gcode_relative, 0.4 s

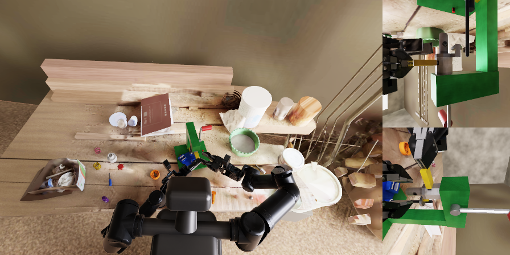R 434 -75 159, 48 88 -4, 88 -48 0, 33. L 382 -50 198, 70 -71 1, -1 0 100, 0. Camera -110 -7 1276, 56 0 -83, 4 -100 2

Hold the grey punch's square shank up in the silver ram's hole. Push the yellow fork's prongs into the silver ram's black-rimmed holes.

T1 G91 G1 X0.0 Y0.0 Z0.0 A0.0 B0.0 C0.0 S33.9
T2 G91 G1 X-32.2 Y10.2 Z-0.9 A0.7 B0.1 C-0.3 S0.0
